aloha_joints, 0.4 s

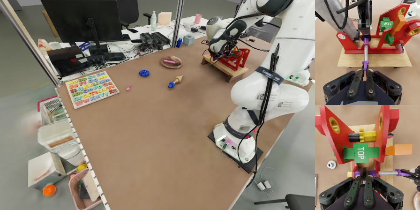R joints 5 25 42 -107 -19 123 -116, 441 -95 149, -7 -2 -100, 14 99 -3, 12. L joints -47 23 9 -115 -58 143 104, 464 48 130, -8 -56 -83, -99 12 2, 10. Camera 4 1086 669, 47 -45 -76, -62 -78 7
[-0.826, 0.409, 0.150, -2.007, -1.021, 2.489, 1.809, 0.11, 0.084, 0.439, 0.735, -1.860, -0.329, 2.146, -2.017, 0.14]

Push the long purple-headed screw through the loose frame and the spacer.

[-0.860, 0.442, 0.149, -1.959, -1.008, 2.500, 1.767, 0.00, 0.084, 0.439, 0.735, -1.860, -0.329, 2.146, -2.017, 0.00]
